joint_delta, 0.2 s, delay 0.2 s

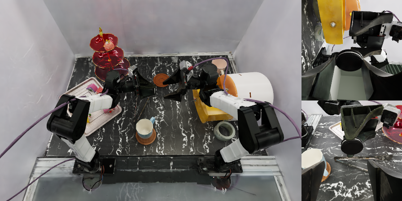R joints 17 90 49 40 -74 1, 304 -48 230, 0 100 -1, 100 0 -4, 75. L joints -20 100 49 47 59 -90, 317 13 216, 19 -98 -4, 7 -3 100, 46. Camera -125 9 848, 51 2 -86, 0 -100 -2

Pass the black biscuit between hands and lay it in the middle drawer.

R500500500502500500501 L493500512530518488454
